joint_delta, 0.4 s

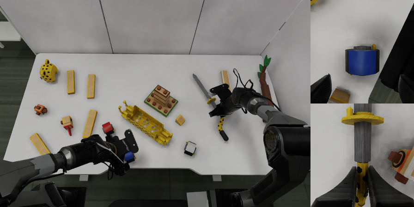R joints 1 109 -60 3 37 -25, 358 -287 45, 15 7 -99, 41 -91 0, 12. L joints -51 83 -33 -1 32 16, 153 112 77, 10 -20 -98, -90 -43 -1, 79. Camera 4 -2 856, 43 -1 -90, 2 -100 2

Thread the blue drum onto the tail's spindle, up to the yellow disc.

R500514507510476493488 L500500500500500500499
